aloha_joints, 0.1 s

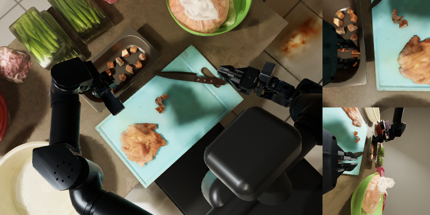R joints 72 -20 -15 -149 -22 3 9, 253 -234 132, 90 32 -28, 32 -95 -6, 8. L joints -79 21 -95 -53 -31 -60 -57, 507 105 47, 0 -6 -100, 12 99 -6, 31. Camera 206 108 1012, 11 -11 -99, -68 -73 0
[-1.379, 0.368, -1.658, -0.933, -0.537, -1.042, -0.991, 0.29, 1.259, -0.357, -0.267, -2.595, -0.385, 0.046, 0.151, 0.08]

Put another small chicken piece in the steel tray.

[-1.433, 0.411, -1.644, -1.016, -0.453, -1.067, -1.073, 0.32, 1.259, -0.357, -0.267, -2.595, -0.385, 0.046, 0.151, 0.09]
